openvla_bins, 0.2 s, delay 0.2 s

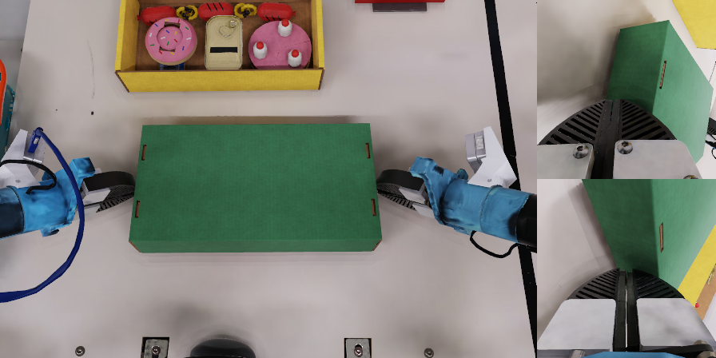R 165 9 664, -64 -19 74, -59 -50 -64, 0. L -199 12 666, 66 -18 73, 57 -51 -65, 0. Camera 834, -1 -27 -96

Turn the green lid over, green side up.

134 127 127 126 128 133 0 122 127 127 125 128 124 0
